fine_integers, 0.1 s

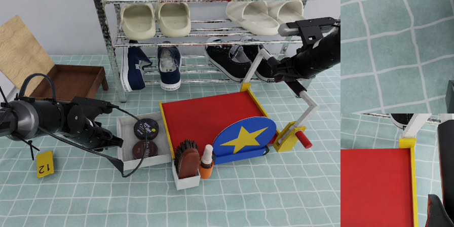R 451 -245 204, 56 9 -82, 18 -98 2, 26. L 360 229 47, 36 -8 -93, -25 -97 -1, 0. Camera 6 48 538, 69 0 -72, -1 -100 -1
45111,-24470,20442,-29544,-2799,-9224,2583,36038,22874,4691,30283,-3839,5806,0

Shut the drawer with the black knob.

45036,-24206,20554,-29406,-2778,-9225,2582,36664,18711,4578,30162,-4017,5730,0
